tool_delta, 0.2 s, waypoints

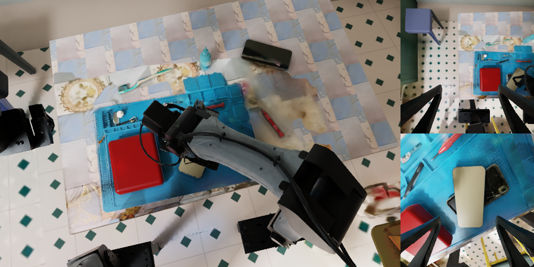R -15 726 189, 5 99 15, 93 1 -36, 98. L -324 496 168, -9 90 43, 97 -1 23, 98. Camera 798, 0 95 31, 100 0 0

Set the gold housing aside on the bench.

R498504500498500500500
